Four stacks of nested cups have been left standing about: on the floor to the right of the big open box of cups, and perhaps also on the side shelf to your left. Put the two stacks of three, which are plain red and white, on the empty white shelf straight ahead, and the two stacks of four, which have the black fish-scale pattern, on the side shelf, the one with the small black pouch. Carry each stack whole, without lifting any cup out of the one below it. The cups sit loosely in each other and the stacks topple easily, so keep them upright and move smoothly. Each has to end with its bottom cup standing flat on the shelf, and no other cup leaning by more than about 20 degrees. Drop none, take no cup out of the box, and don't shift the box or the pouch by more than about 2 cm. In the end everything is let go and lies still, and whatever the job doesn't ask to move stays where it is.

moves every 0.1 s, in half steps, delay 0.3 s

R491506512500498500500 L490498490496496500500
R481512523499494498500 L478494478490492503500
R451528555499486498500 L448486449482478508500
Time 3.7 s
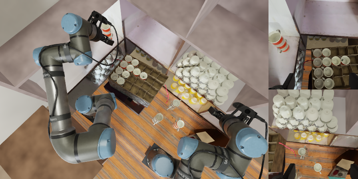C574 R606688272527588540582501443088 L460688382528587541581501441087

R432540578499482498500 L428480426474468515500
R404556607500478500500 L399474399464450518500
R396562616500476500500 L389470386458440519500
R385566625502476499500 L381466375452426513500
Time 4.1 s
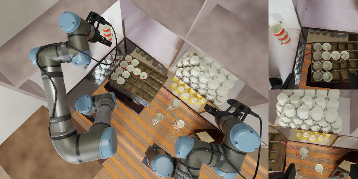C574 R601691278526588541585500447088 L454687376522591536585499448087

R385566622502478499500 L382466374450420510500
R383566622503482498500 L387466373448416502500
R384566621503484501500 L392468378447414496500
R382566620504486500500 L399466375449416487500
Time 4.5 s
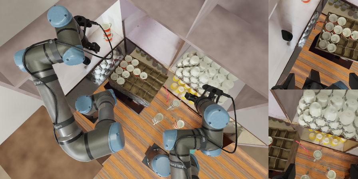C574 R582702299520587545592500460088 L435682355503599514599499484087

R382568620504486500500 L404464375452416484500
R380568616507488496500 L414462376460424479500
R380568616507488496500 L422462379467428478500
R380568616508490498500 L435460381480436481500
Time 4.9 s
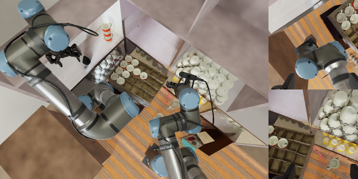C574 R561714321515586548595500470088 L415676332507598483593500537087

R380568616508488498500 L444458380485438486500
R378566617511490499500 L452452382495444496500
R377566616512490498500 L455450385500446500500
R378566617513490499500 L446442381507448512500
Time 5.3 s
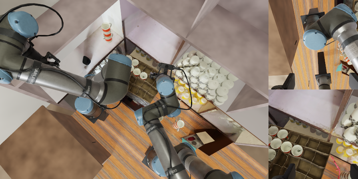C574 R542725339513584553597500476088 L403670313528592472571500570087

R379566615514490497500 L438436379509446520500
R379568615514490497500 L431436387510450529500
R376568614517490497500 L434440400510454534500
R377570616518490499500 L449458430506468527500
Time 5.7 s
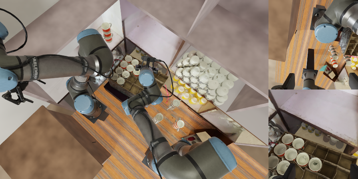C574 R518738363510579560599500483088 L393659289535592485539500592087

R376570614520490498500 L465470451503478521500
R378572613520490498500 L485488481500492509500
R377572611520488498500 L494494490
R377572611521490497500
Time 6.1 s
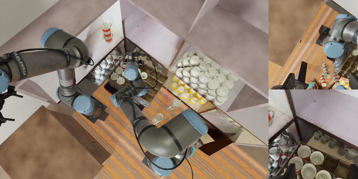C574 R496751383507572569599500489088 L382650273520598497514500599087

R374572610524490498500
R372574607527494499500
R372576603530494499500
R380570589530498499500
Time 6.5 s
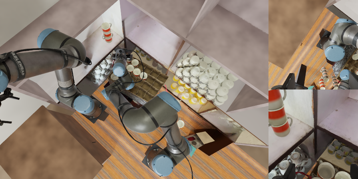C574 R474763404503563578600500496088 L381649271517598498511500599087

R389564577530500499500
R420546550522502499500
R444534532515502498500
R476514511506502499500
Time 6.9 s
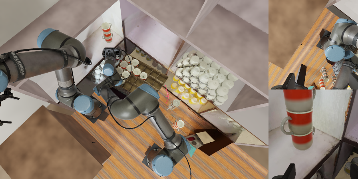C574 R452776422501547588600500499088 L381649271517598498511500599087

R490506506
hold
hold
hold
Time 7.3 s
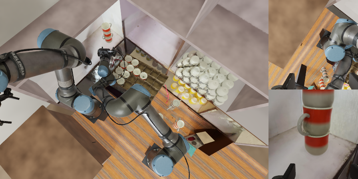C574 R443781427503539592600500497088 L381649271517598498511500599087

R498504508
R496508514
R496520534
R497528548
R497532568
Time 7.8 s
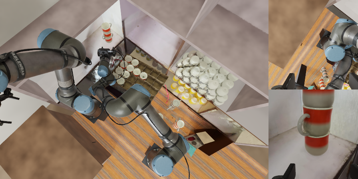C574 R442781427503539592600500497088 L381649271517598498511500599087

R496530574
R500522581
R500518581
R503510570
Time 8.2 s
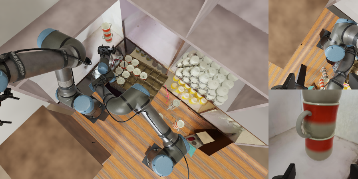C574 R441785435503539592600500497088 L381649271517598498511500599087

R503508558
R505504536
R503504526
R501504511500500500460
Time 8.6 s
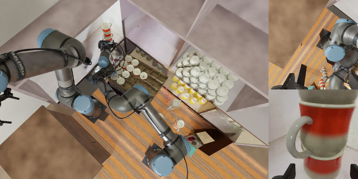C574 R441788450503539592600500497088 L381649271517598498511500599087

R501504506500500500460
R503504501500500500460
R501502502500500500460
R503502501500500500460
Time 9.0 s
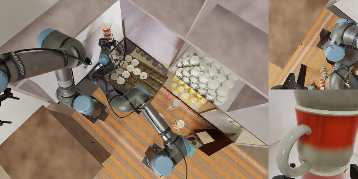C574 R441788455503539592600500497079 L381649271517598498511500599087

R503502501500500500460
R502502499500500500460
hold
hold
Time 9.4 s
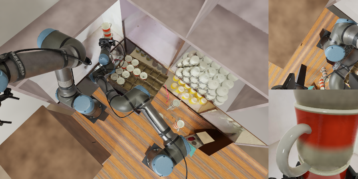C574 R441788455502539592600500497067 L381649271517598498511500599087

R503492501
R502482499
R511466491499504498490
R519452485500508500490
R521454481501508502490
R517468481501506502490
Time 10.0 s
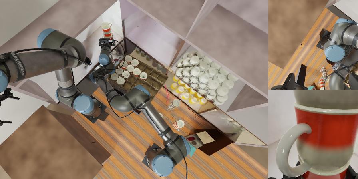C574 R442788454503540592600500497067 L381649271517598498511500599087

R510482490
R502486496
R496488500
R496490500
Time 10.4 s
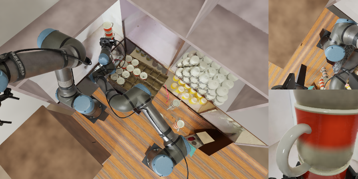C574 R445783452506540591600499493067 L381649271517598498511500599087

R497492499
R497492499
R497492499
R498494501
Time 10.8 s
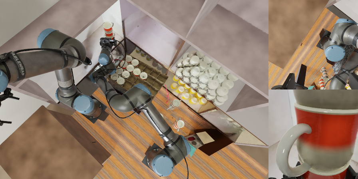C574 R446782451507540591600499493067 L381649271517598498511500599087

R500496500
hold
hold
hold
hold
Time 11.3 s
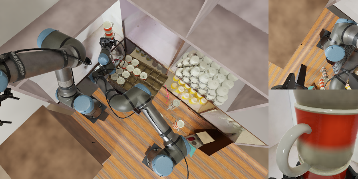C574 R446781451507540592600500493067 L381649271517598498511500599087

R508498493500504500490
R516496488500506500490
R536492470500512500490
R551490455500516500490
R579492437500522500490
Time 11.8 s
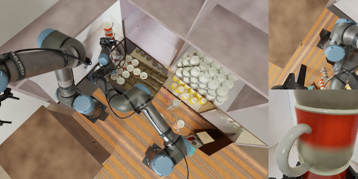C574 R446781451508540591600500491067 L381649271517598498511500599087

R597494431503524501490
R615498444500522500490
R622498463500518500490
R637498491500514500490
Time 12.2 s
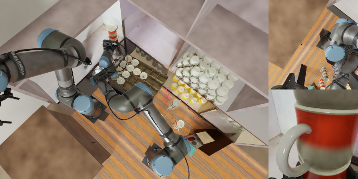C574 R457780442518540590598500481067 L381649271517598498511500599087

R647500504502512499490
R655500518500510500490
R656500520500508500490
R655500522
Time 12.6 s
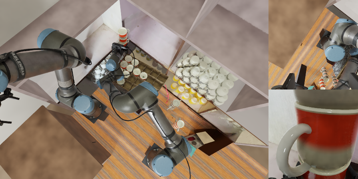C574 R476780436527539588596500471067 L381649271517598498511500599087

R654502521500504500490
R642504519500504500490
R629504517
R598514515500504500490
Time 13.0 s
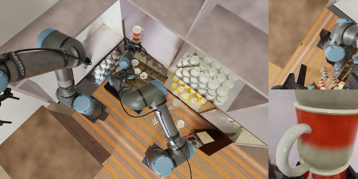C574 R507780440531539587594500466067 L381649271517598498511500599087

R577526518
R542540518
R527544515
R509542508
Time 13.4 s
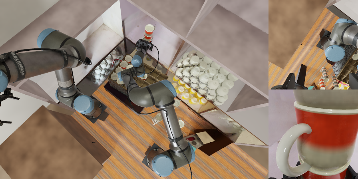C574 R527779443533539586593500464067 L381649271517598498511500599087

R505532504
R503520501
R502512499
R502508499
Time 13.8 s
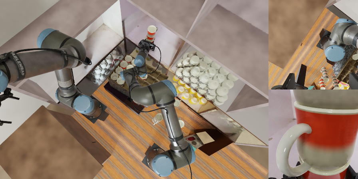C574 R533786445534539586593500463067 L381649271517598498511500599087

R502508499
R502508499
R500506500
hold
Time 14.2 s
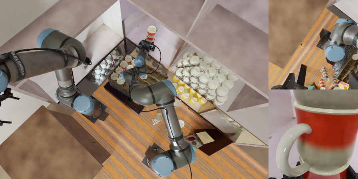C574 R533787446534539586593501463067 L381649271517598498511500599087

hold
hold
hold
R500500500499500498520
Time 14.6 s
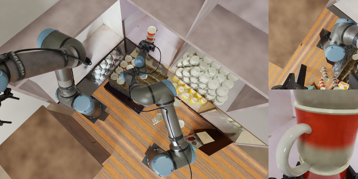C574 R533788445534539586593500463067 L381649271517598498511500599087

R500500500500500500520
R500500500500500500520
R499500498500500500515
hold
hold
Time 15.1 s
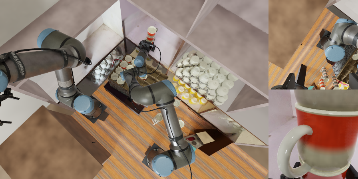C574 R533788445534539586593500463079 L381649271517598498511500599087

hold
hold
R495500487
R490500474
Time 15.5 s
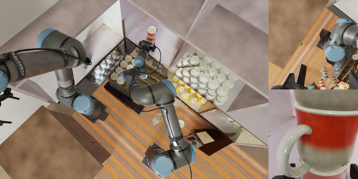C574 R533788445534539585593500463087 L381649271517598498511500599087

R479496447
R471494433
R466488416
R465484414
R463480386499504503500
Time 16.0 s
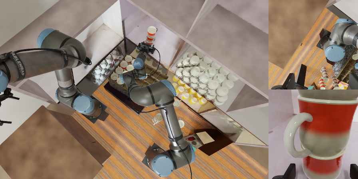C574 R531789441534540585593499463087 L381649271517598498511500599087

R460482364497506502500
R464494339493510504500
R470504338491510505500
R474514333491512508500
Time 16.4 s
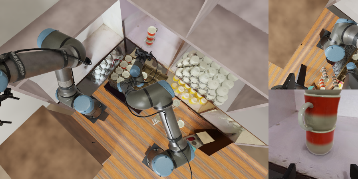C574 R524787421535540585593499462087 L381649271517598498511500599087

R474516333490512506500
R476520332491514505500
R479522333491514505500
R481526333494512506500
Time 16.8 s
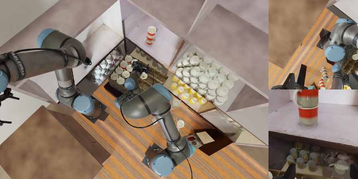C574 R519788395538545580590500457087 L381649271517598498511500599087

R484528334494510506500
R484532334495508503500
R485534336495506503500
R488542337497506502500
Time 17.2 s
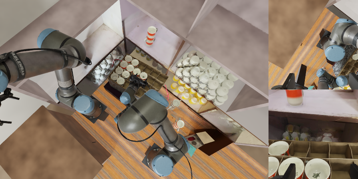C574 R515793361544552574586500449087 L381649271517598498511500599087

R494550340498506504500
R506568349498512504500
R516586358498518504500
R529608373499528503500
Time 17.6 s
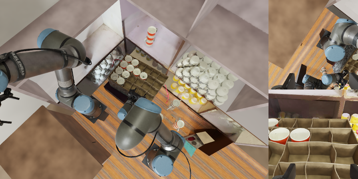C574 R513800331546555570584499446087 L381649271517598498511500599087

R539618382500534500500
R548628394502540499500
R550630398502544496500
R553634403504546495500
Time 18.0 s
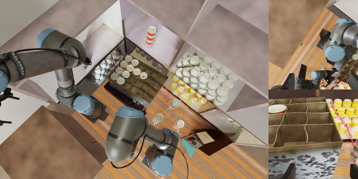C574 R516816306553557563576500436087 L381649271517598498511500599087

R554634405505546493500
R555640414507544489500
R556642420506542487500
R556648445506534483500
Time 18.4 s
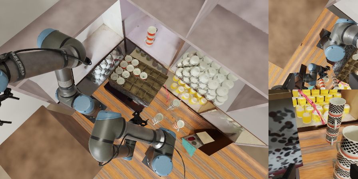C574 R525840287570554547556500417087 L381649271517598498511500599087

R555650464508528482500
R548640496507516480500
R545624511508506482500
R532586521504498486500
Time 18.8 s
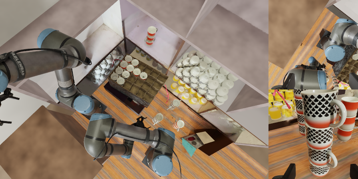C574 R535866275583546530534500406087 L381649271517598498511500599087

R524558518503496489500
R510524510
R505512504
hold
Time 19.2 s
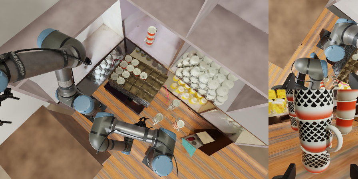C574 R542886276589536529531500405087 L381649271517598498511500599087

hold
R506508503
R511514507
R531524519
R546526524
R559520526
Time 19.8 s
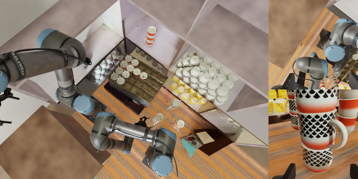C574 R543889277589534529531500405087 L381649271517598498511500599087

R556510521
R543502515
R533500509
R516500505500500500460
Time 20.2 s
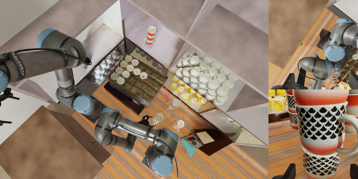C574 R551892281589534529531500405087 L381649271517598498511500599087

R510500501500500500460
R502500499500500500460
R502500499500500500460
R502500499500500500460
